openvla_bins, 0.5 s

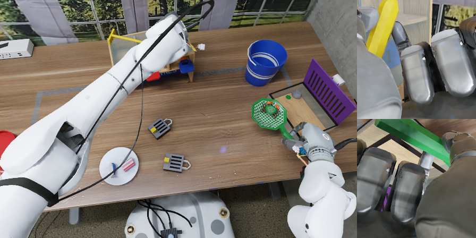R 353 58 734, -12 22 97, -82 53 -22, 15, tips -53 -149 231, -51 -173 232, -23 -143 136, -2 -144 133, 17 -150 125. L -58 -247 782, -68 7 73, 26 -91 33, 15, tips -75 151 216, -75 176 218, -45 148 126, -24 151 123, -4 157 116. Camera 772, -1 -47 -89

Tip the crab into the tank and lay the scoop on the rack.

162 135 123 130 134 141 0 128 128 128 128 128 128 128 128 128 128 128 128 128 128 128 128 132 136 128 128 127 115 128 128 128 128 129 128 128 128 128 128 128 128 128 128 128
